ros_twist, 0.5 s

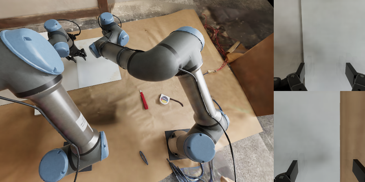R 691 92 31, -1 6 -100, 12 -99 -6, 87. L 655 334 32, 0 -7 -100, 16 -99 7, 70. Camera 85 -14 807, 34 -7 -94, -10 -99 4

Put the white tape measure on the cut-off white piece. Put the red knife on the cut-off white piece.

right_twist: {linear: {x: -0.184, y: -0.163, z: 0.024}, angular: {x: -0.01, y: 0.03, z: -1.01}}
right_gripper: {position: 0.088}
left_twist: {linear: {x: -0.162, y: -0.205, z: 0.027}, angular: {x: 0.03, y: 0.01, z: 0.02}}
left_gripper: {position: 0.052}
